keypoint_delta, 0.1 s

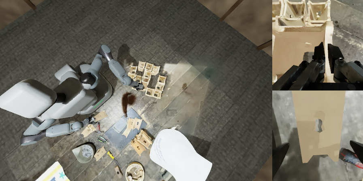R -559 1351 -157, 32 93 19, 51 0 -86, 101. L 92 1120 215, 64 75 -15, -26 3 -97, 7. Camera 1449, 0 98 17, 100 0 0

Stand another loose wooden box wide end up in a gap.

R498501499498500502502500495 L500500500502500507498500493
